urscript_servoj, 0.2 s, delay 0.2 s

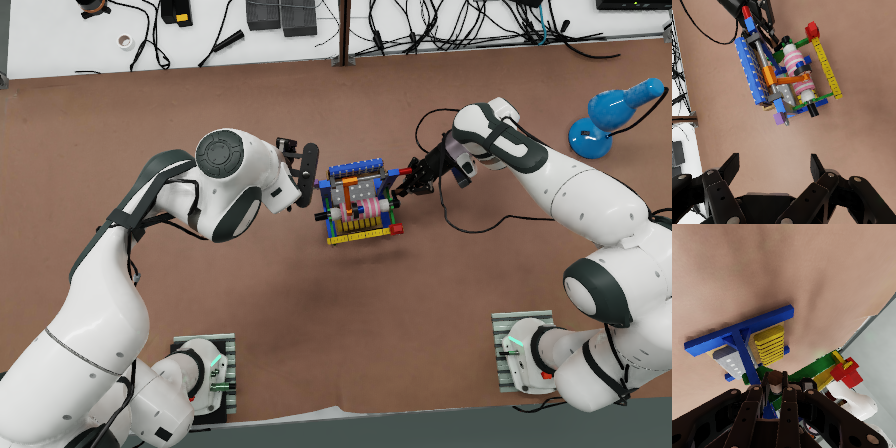R joints 29 29 -9 -107 61 107 81, 472 -140 150, -43 68 -59, -86 -11 49, 18. L joints -40 -5 4 -115 -2 124 69, 472 159 377, 16 -20 -97, -94 25 -21, 88. Camera 237 72 1203, 14 -1 -99, -7 -100 0
servoj([0.5076, 0.5107, -0.1522, -1.8679, 1.0659, 1.8661, 1.4214]) # right
rq_move(203) # right
servoj([-0.6922, -0.0903, 0.0680, -2.0046, -0.0359, 2.1568, 1.2040]) # left
rq_move(1) # left

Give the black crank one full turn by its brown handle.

servoj([0.5241, 0.4848, -0.1705, -1.8321, 1.0230, 1.8341, 1.5050]) # right
rq_move(255) # right
rq_move(0) # left
